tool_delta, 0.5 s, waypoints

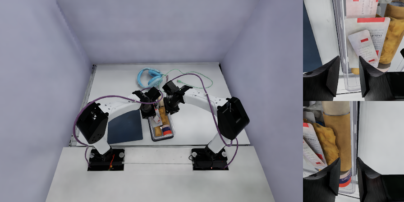R 109 770 364, -21 96 17, 96 18 20, 29. L -11 770 337, 11 97 22, 97 -16 21, 32. Camera 846, 0 86 51, 100 0 0

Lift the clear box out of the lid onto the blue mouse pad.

R493505507498498500499 L500497505500500501494
